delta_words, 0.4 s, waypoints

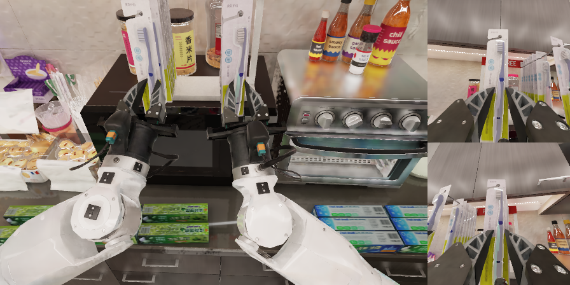R 51 263 452, -12 -53 84, 99 1 14, 20. L -124 262 459, 15 -41 90, 98 -2 -17, 20. Camera 696, 0 68 74, 100 0 0

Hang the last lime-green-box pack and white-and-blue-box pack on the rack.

R right 1 down 8 away 25 tipaway 0 close 20 L right 1 down 8 away 24 tipaway 0 close 20
